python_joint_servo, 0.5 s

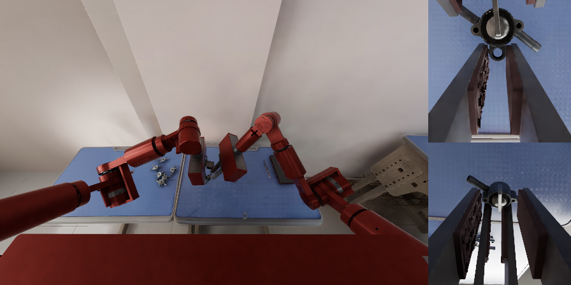R joints 150 -99 -116 -68 49 107 131, 421 1 95, -5 49 -87, -100 -10 0, 23. L joints -136 -107 158 -83 -40 107 10, 420 44 67, 0 -9 -100, -100 1 0, 11. Torso joints 589. Base. Head 0 48. Camera 111 -2 637, 67 0 -74, 0 -100 0
right.servo_j([2.615, -1.733, -2.030, -1.191, 0.855, 1.873, 2.285])
right.gripper.move(0.023)
left.servo_j([-2.368, -1.860, 2.750, -1.452, -0.699, 1.871, 0.176])
left.gripper.move(0.011)
torso.move(0.589)
base.move(0.000, 0.000, 0.000)
head.move(0.000, 0.836)

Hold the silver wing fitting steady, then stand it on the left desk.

right.servo_j([2.626, -1.708, -2.008, -1.225, 0.876, 1.917, 2.291])
right.gripper.move(0.044)
left.gripper.move(0.000)
head.move(0.000, 0.835)
